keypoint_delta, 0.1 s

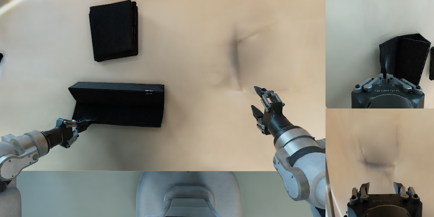R 194 715 95, -17 77 61, 1 62 -79, 59. L -318 819 33, 42 84 35, 6 -41 91, 9. Camera 875, -9 99 9, 100 9 0

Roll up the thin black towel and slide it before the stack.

R500500500500497503500503496 L493501499499503491500496506
